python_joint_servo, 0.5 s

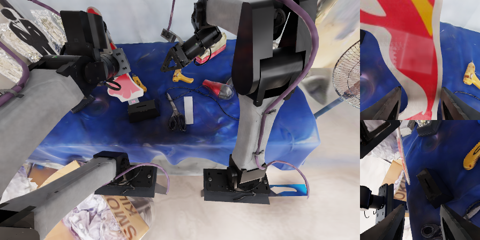R joints 16 116 100 -72 -59 -46, 338 58 211, -22 82 -52, 81 -14 -56, 39. L joints -3 56 46 -25 -14 -17, 321 216 244, 80 21 -56, 32 -94 11, 43. Camera -59 -25 552, 48 6 -87, 5 -100 -4
right.servo_j([0.282, 2.023, 1.742, -1.250, -1.022, -0.806])
right.gripper.move(0.039)
left.servo_j([-0.048, 0.984, 0.804, -0.440, -0.245, -0.304])
left.gripper.move(0.043)

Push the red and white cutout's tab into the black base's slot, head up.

right.servo_j([0.358, 2.143, 1.790, -1.267, -1.224, -0.928])
right.gripper.move(0.038)
left.servo_j([-0.055, 0.982, 0.828, -0.431, -0.254, -0.305])
left.gripper.move(0.038)
